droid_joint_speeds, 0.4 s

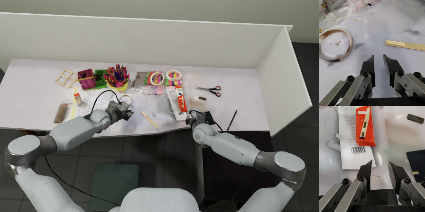R joints 11 43 -72 95 108 -12 44, 619 -180 62, 64 4 -77, 9 -100 2, 29. L joints -19 -43 84 -83 -92 16 -2, 634 169 56, 53 -37 -76, -54 -84 3, 15. Camera 37 10 1233, 48 0 -88, 4 -100 2

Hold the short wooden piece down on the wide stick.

[-0.09, -0.21, 0.10, 0.08, 0.08, 0.15, 0.18, 0.70, -0.01, -0.11, 0.10, 0.33, 0.33, -0.16, 0.65, 0.90]
